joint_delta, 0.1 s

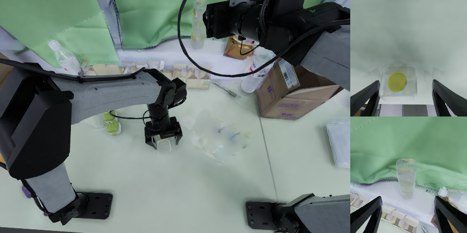R joints 27 97 89 -16 6 3, 475 -88 311, 86 32 -39, 34 -94 -1, 71. L joints -42 119 82 -68 20 -54, 203 52 25, -40 -11 -91, 25 -97 1, 72. Camera 51 1 548, 45 4 -89, 5 -100 -2

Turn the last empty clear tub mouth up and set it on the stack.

R500500500500500500501 L501499484499501502501
